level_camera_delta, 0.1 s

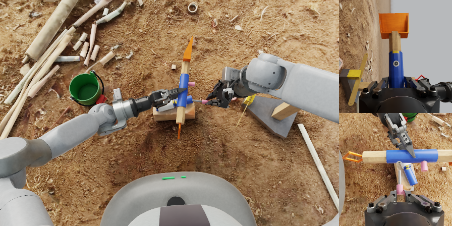R 131 960 297, -39 92 3, 11 1 99, 14. L 48 964 336, 95 0 32, 0 -100 0, 32. Camera 1255, 0 97 26, 100 0 0

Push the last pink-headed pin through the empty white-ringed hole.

R493499502500499500486 L500500500500500500468
